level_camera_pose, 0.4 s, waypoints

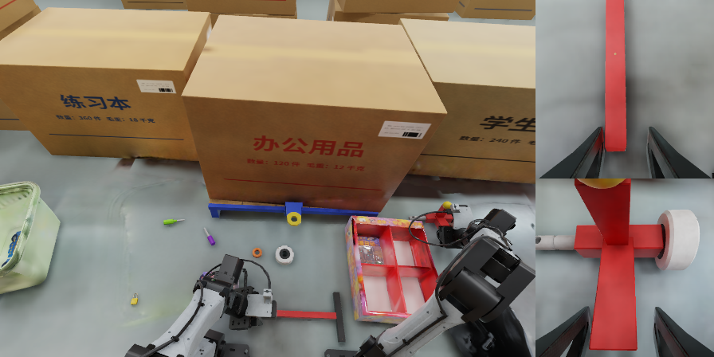R 614 817 409, 18 82 55, 98 -16 -8, 56. L -17 846 167, 55 83 -6, -5 -4 -100, 39. Camera 863, 1 79 62, 100 -1 0
R653704352518582555598484492056 L496712292555583494495496400039

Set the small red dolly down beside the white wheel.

R653704353518581556598484491056 L497704293557582495495497400040
